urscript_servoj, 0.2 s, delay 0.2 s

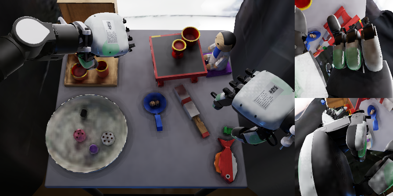R joints -58 -31 42 -5 54 -59, 364 -173 129, -20 69 -69, -76 -55 -33, 49, tips 36 107 75, 38 33 83, 11 74 12, 24 73 -4, 37 72 -19. L joints 15 -76 91 116 -35 -20, 539 101 81, -28 -14 -95, 45 -89 0, 42, tips 49 -108 61, 49 -41 65, 29 -76 1, 46 -71 -7, 57 -73 -27. Camera 149 0 702, 41 0 -91, 0 -100 0
servoj([-1.0144, -0.5472, 0.7313, -0.0818, 0.9407, -1.0302]) # right
rq_move(119) # right
set_thumb([0.036, 0.107, 0.075]) # right
set_index([0.038, 0.033, 0.083]) # right
set_middle([0.011, 0.074, 0.012]) # right
set_ring([0.024, 0.073, -0.004]) # right
set_little([0.037, 0.072, -0.019]) # right
servoj([0.2545, -1.3232, 1.5899, 2.0164, -0.6129, -0.3529]) # left
rq_move(143) # left
set_thumb([0.049, -0.108, 0.061]) # left
set_index([0.049, -0.041, 0.065]) # left
set_middle([0.029, -0.076, 0.001]) # left
set_ring([0.046, -0.071, -0.007]) # left
set_little([0.057, -0.073, -0.027]) # left

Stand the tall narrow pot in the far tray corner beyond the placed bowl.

rq_move(103) # right
set_index([0.038, 0.034, 0.082]) # right
servoj([0.2946, -1.3160, 1.5980, 1.9585, -0.5885, -0.3255]) # left
rq_move(127) # left
set_thumb([0.049, -0.107, 0.061]) # left
